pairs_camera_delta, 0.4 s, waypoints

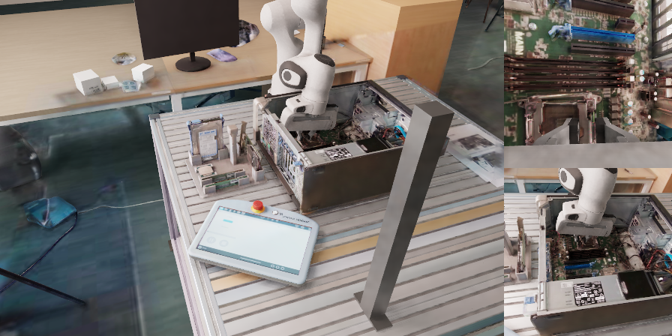R 183 -107 1406, -15 82 56, -93 7 -35, 17. Camera 812, 0 -80 -60

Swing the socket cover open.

position x=+1 y=-6 z=-1 rotation rx=-0.6 ry=-0.4 rz=+1.7 grip=-4
